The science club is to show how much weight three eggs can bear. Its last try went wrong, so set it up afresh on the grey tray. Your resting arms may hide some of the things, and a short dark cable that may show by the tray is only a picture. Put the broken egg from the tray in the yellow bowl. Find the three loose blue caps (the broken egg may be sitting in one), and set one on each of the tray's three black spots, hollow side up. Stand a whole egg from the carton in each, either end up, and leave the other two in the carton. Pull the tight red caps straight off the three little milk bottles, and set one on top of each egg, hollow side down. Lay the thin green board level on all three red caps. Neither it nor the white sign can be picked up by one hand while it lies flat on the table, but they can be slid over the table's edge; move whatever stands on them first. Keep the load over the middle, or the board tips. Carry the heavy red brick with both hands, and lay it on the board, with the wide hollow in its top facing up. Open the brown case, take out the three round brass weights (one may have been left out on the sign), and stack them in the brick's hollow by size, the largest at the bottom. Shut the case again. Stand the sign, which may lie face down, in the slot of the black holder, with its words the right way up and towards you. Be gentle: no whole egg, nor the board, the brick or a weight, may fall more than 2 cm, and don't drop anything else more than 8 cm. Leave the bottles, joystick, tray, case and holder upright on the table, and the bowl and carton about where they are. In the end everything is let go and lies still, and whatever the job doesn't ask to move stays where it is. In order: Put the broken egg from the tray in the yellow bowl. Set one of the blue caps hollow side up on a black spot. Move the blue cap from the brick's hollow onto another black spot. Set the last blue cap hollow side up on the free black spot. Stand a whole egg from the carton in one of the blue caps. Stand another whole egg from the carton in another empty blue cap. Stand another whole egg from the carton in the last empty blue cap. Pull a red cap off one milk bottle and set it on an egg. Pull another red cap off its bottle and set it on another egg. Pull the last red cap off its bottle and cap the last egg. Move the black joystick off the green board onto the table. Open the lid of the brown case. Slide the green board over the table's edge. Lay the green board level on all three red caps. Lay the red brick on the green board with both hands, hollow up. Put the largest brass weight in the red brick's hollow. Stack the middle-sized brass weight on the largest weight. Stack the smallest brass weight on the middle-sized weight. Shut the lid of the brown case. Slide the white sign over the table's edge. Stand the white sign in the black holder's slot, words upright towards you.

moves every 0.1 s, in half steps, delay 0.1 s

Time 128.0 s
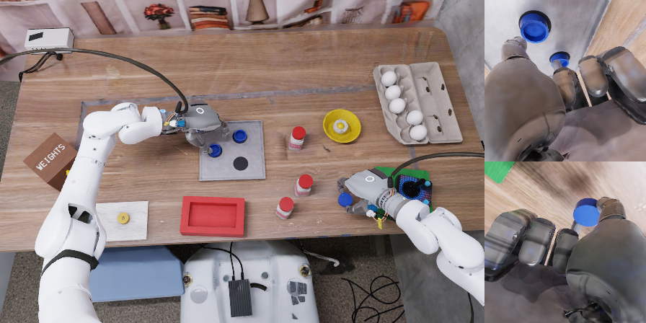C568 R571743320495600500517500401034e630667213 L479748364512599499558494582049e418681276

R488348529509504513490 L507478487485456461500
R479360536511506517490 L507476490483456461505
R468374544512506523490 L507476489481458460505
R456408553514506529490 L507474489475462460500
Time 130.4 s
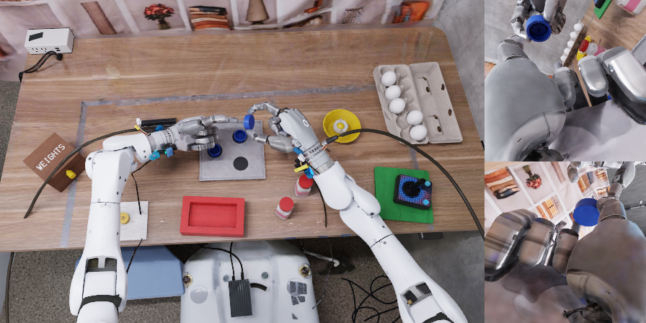C568 R505711359409534524490540409034e596705246 L490714363591466476540585533057e428700258

hold
hold
hold
hold
hold
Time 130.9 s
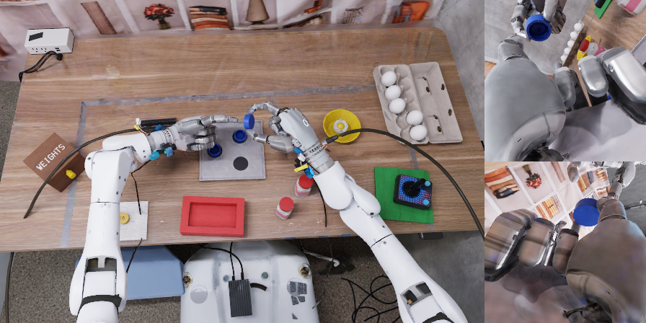C568 R505710359409534525490540409034e596705246 L490714363591466476541585533057e428700258

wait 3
L525490490
L552480482
L564478479
L558482480
L533490489500500500466
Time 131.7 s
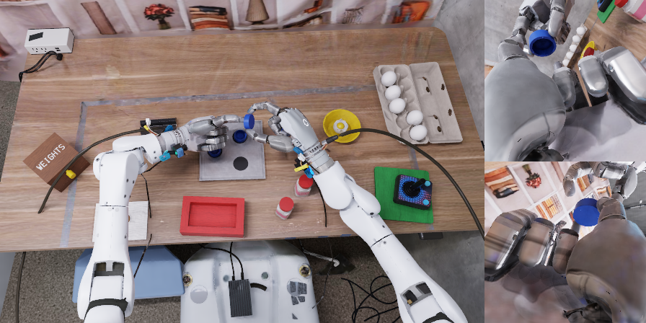C568 R505710359409534525490540409034e596705246 L498710360591466476541585534057e431702256

L515498493500502498466
L502504498498500500487
R504504504 L502504498498500500494
R504504504498500500527 L502504496500500500494
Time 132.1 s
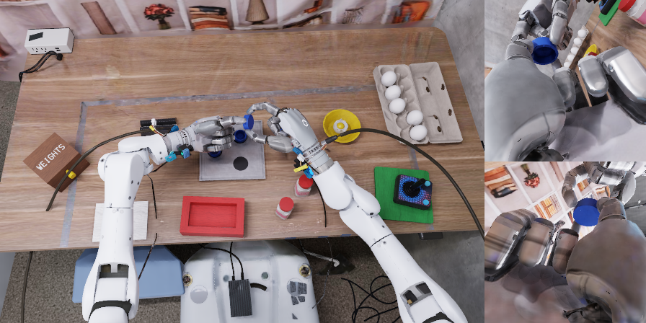C568 R505710358409534524491540409034e596705246 L501708360591465476541585534033e433703255

R504504502498500500527 L502504496500500500494
R502504502500500500517 L502504496500500500504
hold
hold
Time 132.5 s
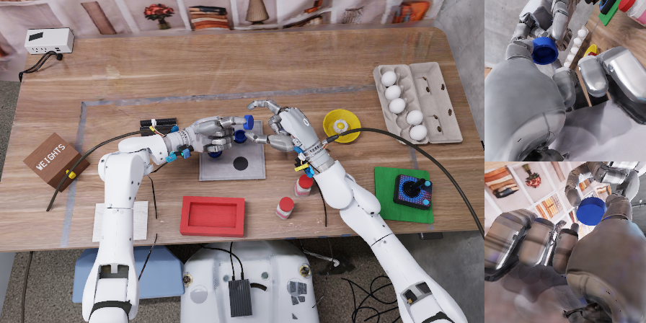C568 R506710359409534525490540409055e596705246 L501709359591465476541585534033e433703255

R496500496
R496500496
hold
R498500496
R498500496
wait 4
R533490493498502500500 L479510506502502502500
R567480485 L457522511506504504500
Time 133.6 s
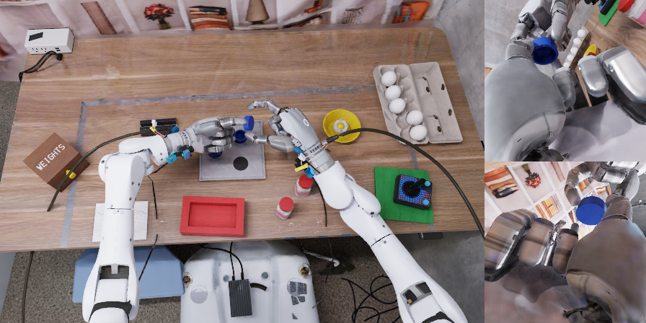C568 R506709359409533524490540409055e597705245 L501709359591465476541584534033e432703255

R603496496489512487500 L461534509525514518500
R616516505482520478500 L482538501542524527500
R624526510476526476500 L498536494550530532500
R624530510474528474500 L503536492550530532500
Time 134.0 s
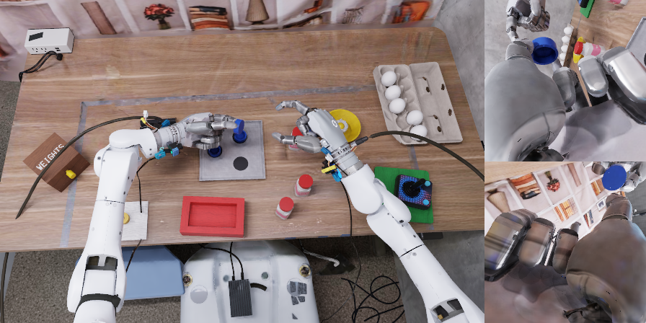C568 R526710359415544529485532406055e608699236 L495716360590485460534581548033e427699260

R639534513470534470500 L503534492548530530500
R655534516466536467500 L503534492548530530500
R653532516468534467500e550438478 L500536494548528532500
R643528517470532468500e541444495 L500534494548528532500
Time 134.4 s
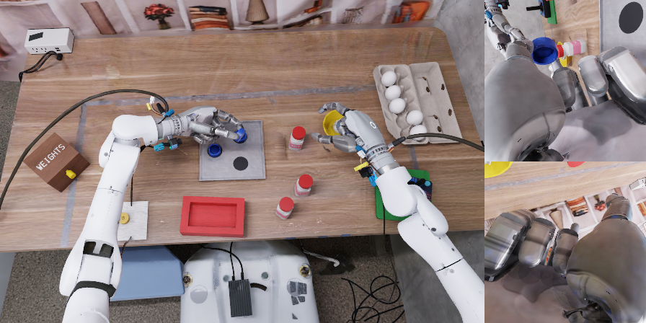C568 R558719362437570534465513407055e620687228 L496725357577527442529565570034e425693266

R637530517470532470500 L501532492548530532500
R637528519470532472500 L501532492550530530500
R639528521470532470500 L500532494550528530500
R639526523472532470500 L500534494548526530500
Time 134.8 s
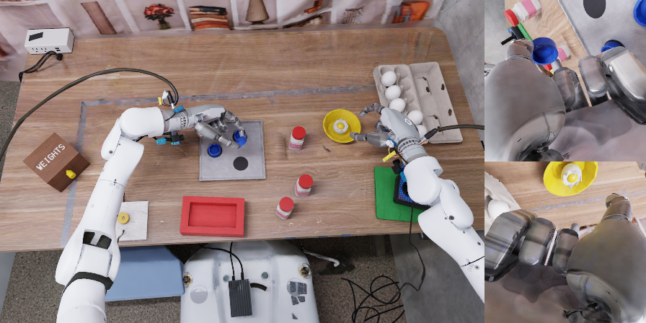C568 R582726364458586528449503414055e625679230 L497731355558558443532547582033e424690270

R642528525470534470500 L500530494544526528500
R645536523468536469500 L502524494542524525500
R640532525470534470500 L500526494544526528500
R635532523472530472500 L503528492546528528500e476490496
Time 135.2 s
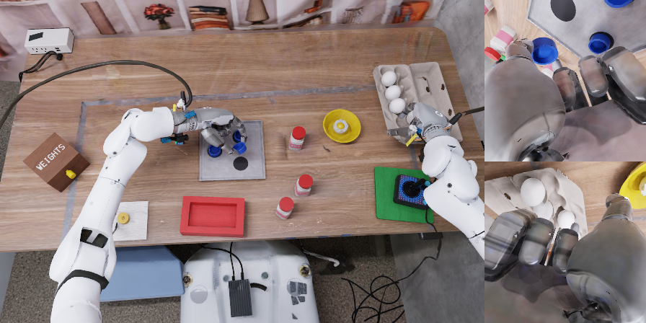C568 R614733369487598513428499430055e627671245 L496739354531587461541525588033e421689270

R609526519476526478500 L505532490550530530500
R587520515481522482500 L503536488555532534500
R543510511491510491500 L507528487546528528500
R514506505 L507524485536524521500
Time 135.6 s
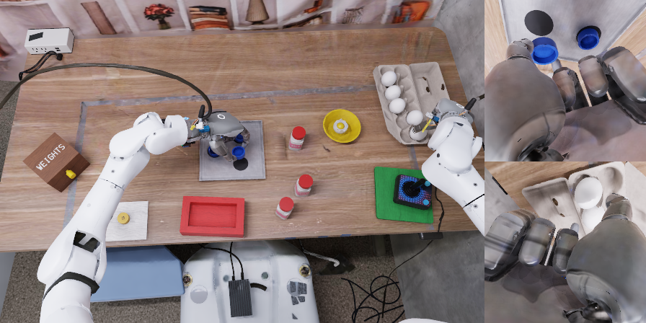C568 R631737371500600501419501441055e625668256 L497747352505600492556504583033e417688268

L505514490519512512500
Re496510500 L503504492504504502500
Re496510500
hold
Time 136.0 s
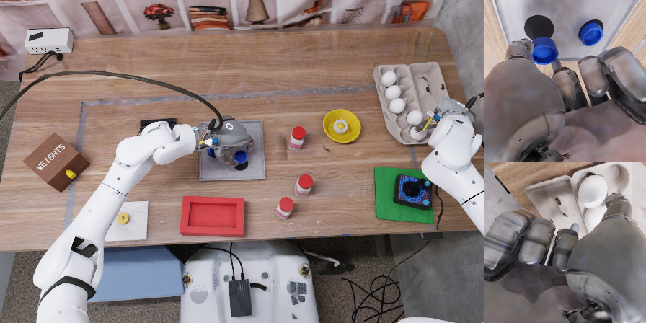C568 R631738372500600501420501440055e625669257 L497749351500600500560500580033e416689266

hold
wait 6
R500530498 L504524498
R500560496 L506548496
R501572492 L507556492
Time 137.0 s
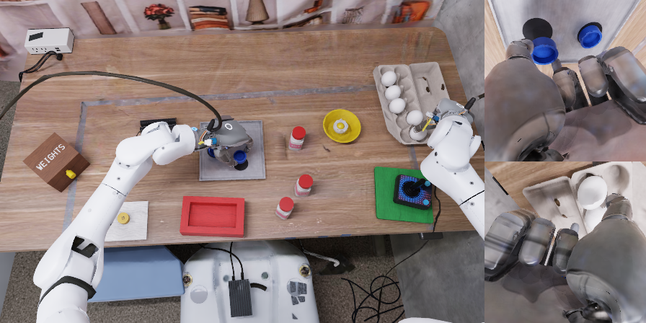C568 R631741372500600501420501441055e624671257 L497751352500600500560500580033e416689266

R503562492 L505550492
R504534496498502498474 L502528496498500502521
R502514498500502498474 L500512496500500502521
R500500502500500500490 L502502498500500500512
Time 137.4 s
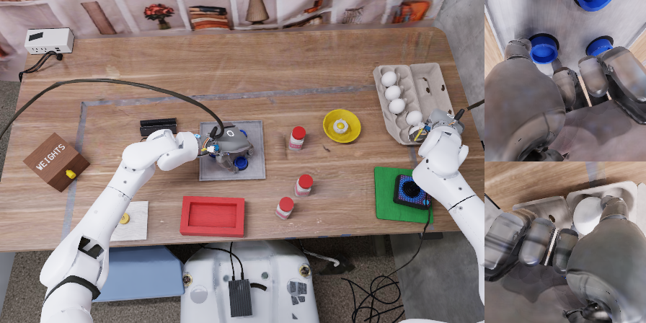C568 R631751371501600500419501441041e622676256 L498758351499600500560501580047e418690266

R500500500500500500493
R500500500500500500493
R500500500500500500493
hold
R500466502 L498472500
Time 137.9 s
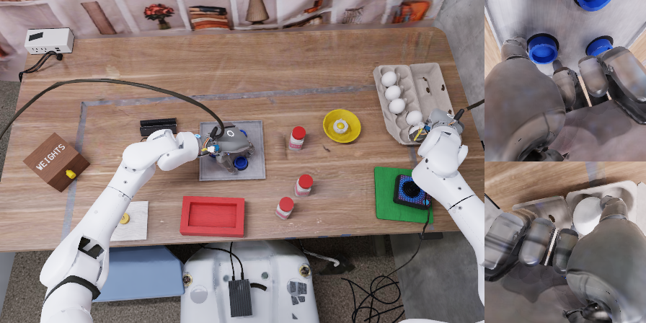C568 R631751371501600500419501441041e622675257 L498758351499600500560501580048e418690266

R498430504 L494440502
R463410507502492498490 L454432496500490496500
R425410508504484500490 L419438484500482494500
R396432500502478500490 L386448469496476494500
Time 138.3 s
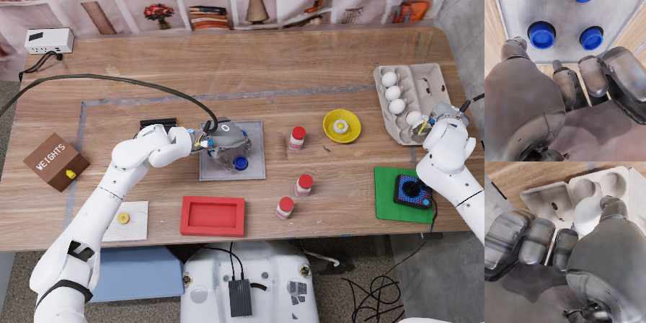C568 R627739371500600500421500439041e624671257 L493748350502600499557500582048e412689262

R392444498502478500490 L381442461495476492500
R374460494500476500490 L377440462497476492506
R362468493502472500490 L381442463497476492506
R346482492502470500490e480520525 L385442463497476492500
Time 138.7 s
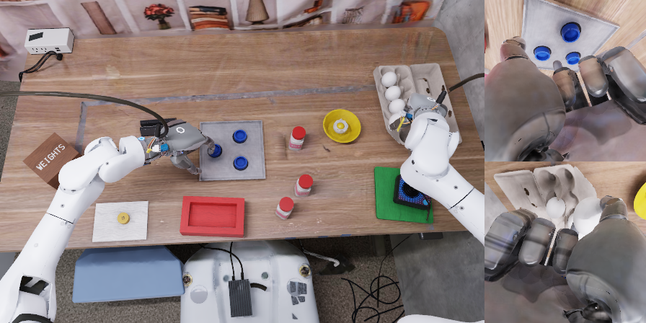C568 R605729370501600500431501427041e624668259 L469736342510599496542500591052e397683245

R338492489500468500490e471530534 L381442463496476494500
R339500485498470502490 L402454470496480496500
R348498488500470502490 L426468476496484496500
R352498490500470502490 L463486485498492498500
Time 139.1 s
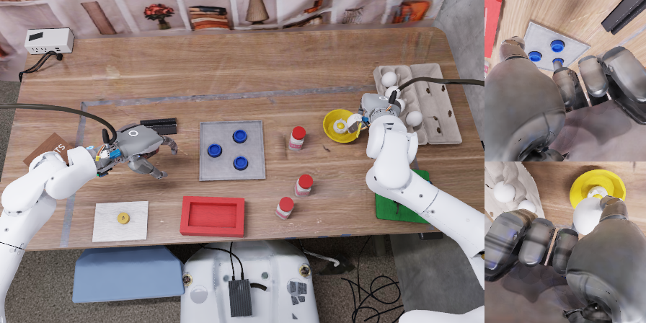C568 R575728368501600501448501415041e619672265 L449725336516599495528500596053e387672231

R352498490500472500490 L486498495
R352498488500472500490
R352498488500470500490 Le506516498
R356498491500470500490e437530541 Le508518499
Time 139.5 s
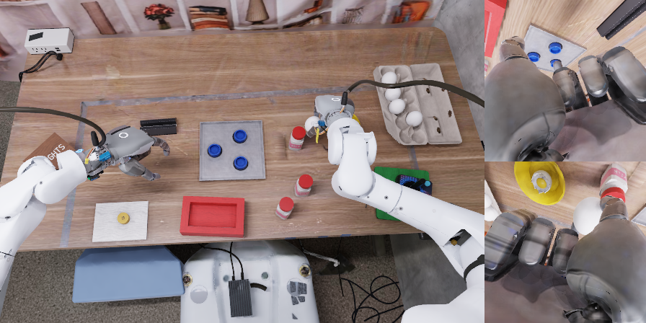C568 R546728366500600501466500406041e610677275 L446724335517598495526500597053e386670228

R358498491500472500490e431530539
R362508489500474500490
R366512492500474498490
R368524494500474498490 L498502498
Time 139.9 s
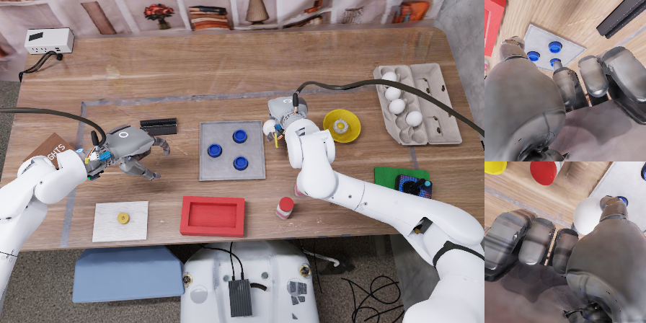C568 R517728364500600500485500401041e596682282 L446723335517598495526500597053e386672228

R372534494500474500490
R380552493500476500490
R386562495500478498490
R410562495500482498490
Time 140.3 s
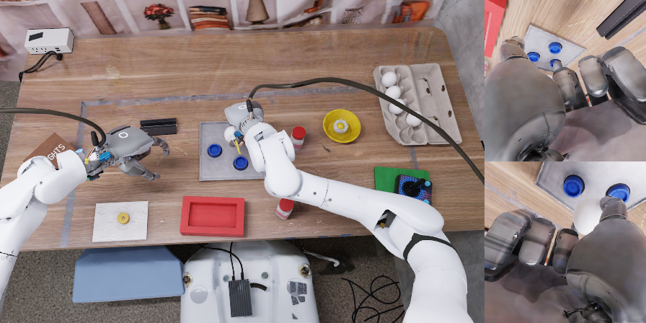C568 R491736363499600501503501400041e582686287 L446724335517599495526500597053e386672228

R434556495500486498490
R470532500 Le504510500
R492512499 Le504510500
R502500504
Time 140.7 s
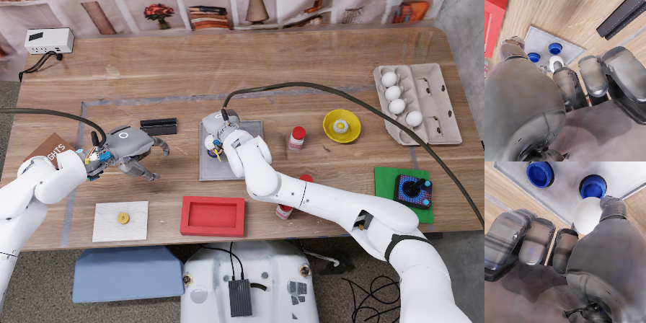C568 R479744361500600500511500401041e573688287 L446724335516599495526501597053e387673228

hold
hold
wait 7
R502522500
R502544500
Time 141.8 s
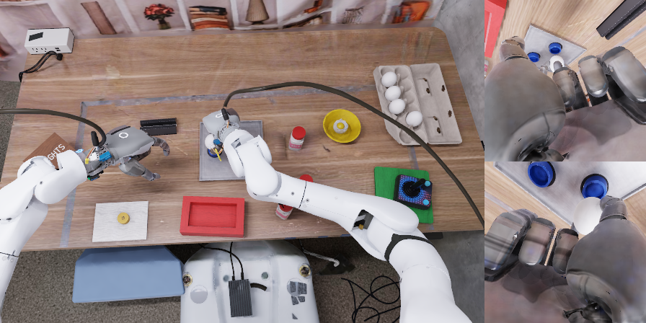C568 R479744362500600501511501401041e573689287 L446724335516599495526500597053e387673228

R502550494
R503540492
R500520496498500500519
R500510496498500500519
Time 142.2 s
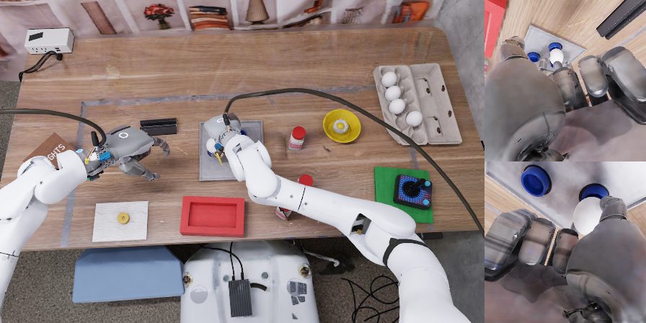C568 R480752362500600501511501401042e572691285 L446724335516599495526500597053e387673228

R498502498500500500512
hold
hold
R498502498
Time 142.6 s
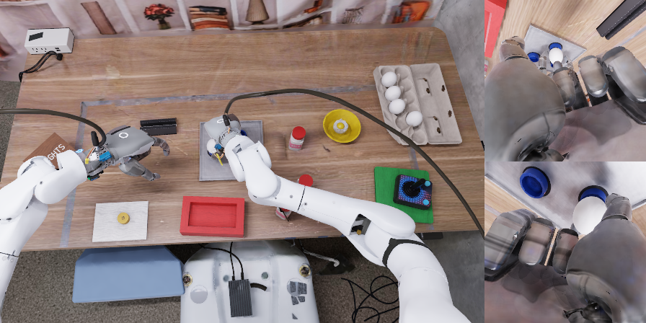C568 R480752362500600501511501401054e572691285 L446724335516599495526500597053e387673228

R500502498
R500504498
R502504498
R502504498
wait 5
R502468502
R502436506500502500500
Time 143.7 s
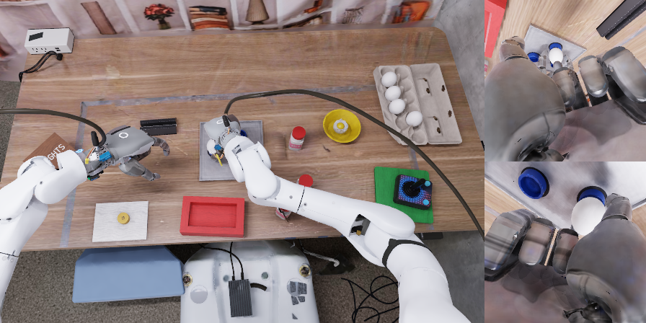C568 R480752361500600500511500401054e573691285 L446724335516599495526500597053e387673228

R539418515504512504500
R581422520506520506500
R605442518503526508500
R597452512503524508500
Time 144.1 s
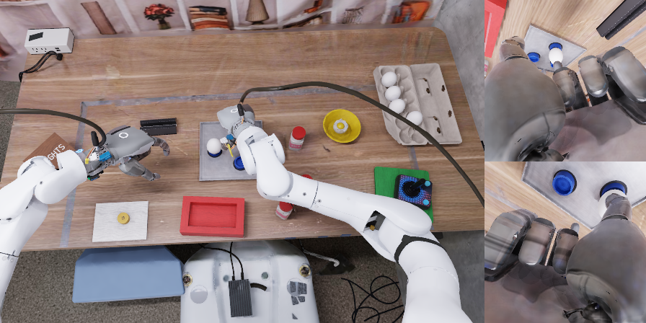C568 R491739365498600502501502400054e580688285 L446724335516599495526500597053e387673228

R609466513503528508500
R625474516505530508500
R639486517505534510500
R643492517505536510500
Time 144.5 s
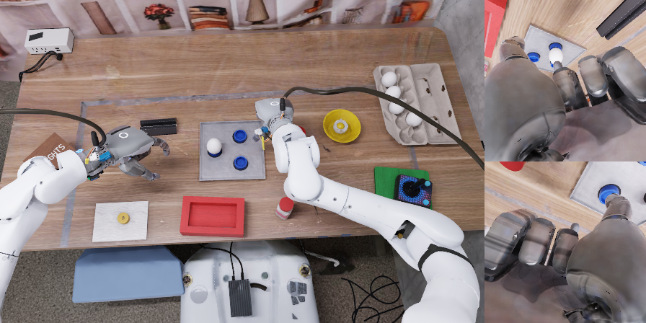C568 R519733368493599507477505403054e595687278 L446724335516599495526500597053e387673228

R641496517505534508500
R637496517505532508500e541518439
R635498519505534508500e533520438
R637500517503534510500
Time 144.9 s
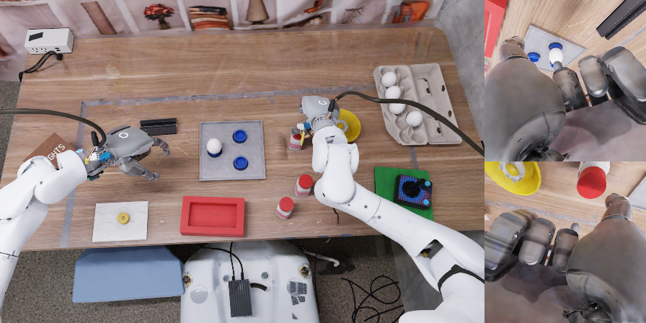C568 R543732372490599512457507410054e604689269 L446724335516599495526500597053e387673228

R641498519505534510500
R645496521505534508500
R645500519506536506500
R645498519506536506500e503518464
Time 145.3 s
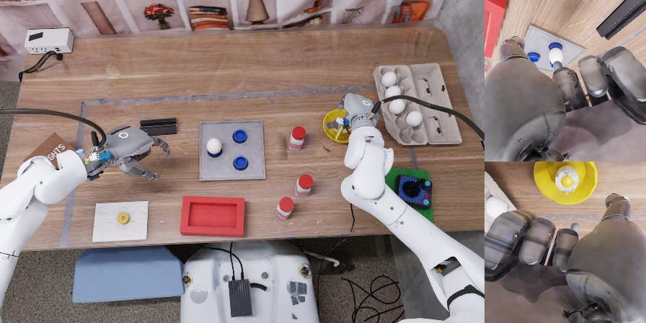C568 R573732376487597519435506424054e608692258 L446724335516599495526500597053e387673228

R643500519505534508500e496520470
R641506517503534510500
R645508519505536508500
R641510519505534508500
